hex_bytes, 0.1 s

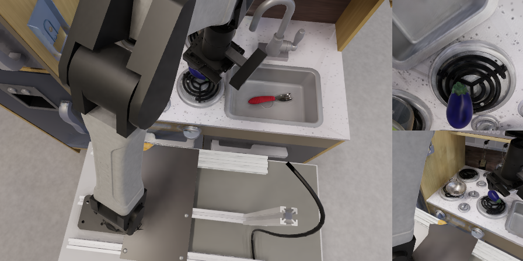R 2 542 398, -5 99 14, -64 8 -76, 52. Camera 703, 0 94 35, 100 0 0

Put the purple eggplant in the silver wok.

8068088487F57FE7F9496
